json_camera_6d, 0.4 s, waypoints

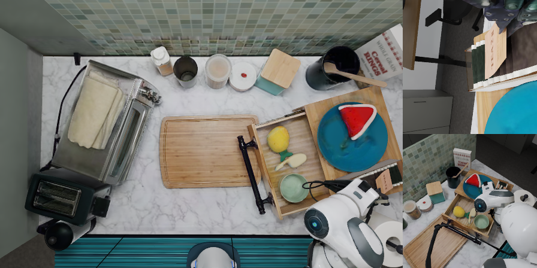R 580 187 822, 81 -9 58, -57 14 81, 2. Camera 1071, -1 -4 -100
{"arm": {"position": [0.580, 0.187, 0.822], "rotation": [0.159, 0.986, -0.059, -0.570, 0.140, 0.810], "gripper": 0.002}}

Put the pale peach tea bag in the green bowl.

{"arm": {"position": [0.575, 0.192, 0.806], "rotation": [0.149, 0.988, -0.039, -0.558, 0.117, 0.821], "gripper": 0.000}}
